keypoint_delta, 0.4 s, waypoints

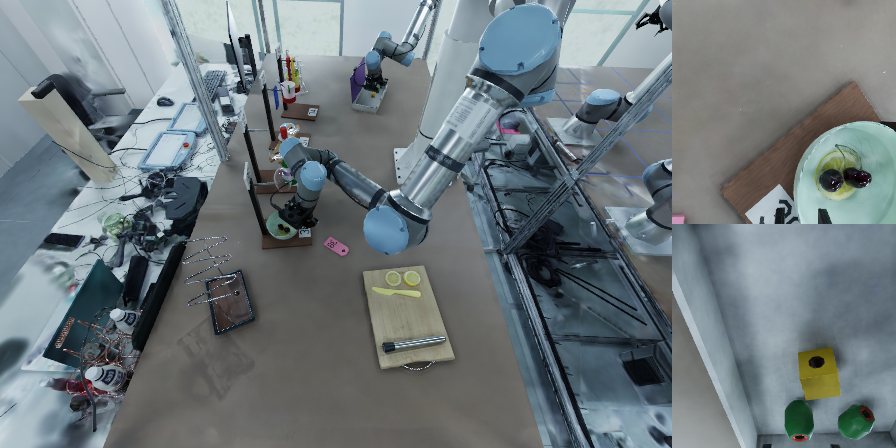R 280 932 1766, 25 77 59, -93 1 38, 41. L -125 884 649, -24 96 12, -82 -27 50, 25. Camera 996, 2 80 59, 100 -2 0

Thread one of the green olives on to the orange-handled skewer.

R506539516495501502503500499 L500500500496499502504501498
